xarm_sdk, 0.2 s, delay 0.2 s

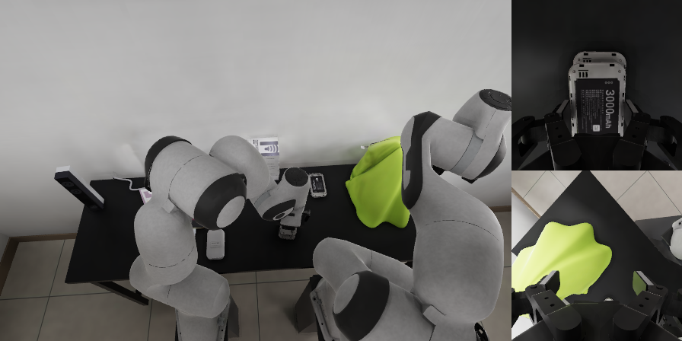R 241 -461 351, 2 -2 -100, -72 70 -3, 85. L 268 -95 34, 0 -1 -100, 20 98 -1, 59. Camera -169 33 1129, 52 -1 -85, -6 -100 -2
right.set_servo_cartesian([241.1, -461.2, 350.9, -178.4, 0.0, -134.1])
right.set_gripper_position(850)
left.set_servo_cartesian([268.1, -94.9, 34.1, -179.6, -0.2, 168.5])
left.set_gripper_position(594)

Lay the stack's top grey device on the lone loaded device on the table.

right.set_servo_cartesian([241.1, -461.1, 350.8, -178.4, 0.0, -134.2])
left.set_servo_cartesian([269.5, -96.2, 48.7, -179.7, -0.2, 168.6])
left.set_gripper_position(195)
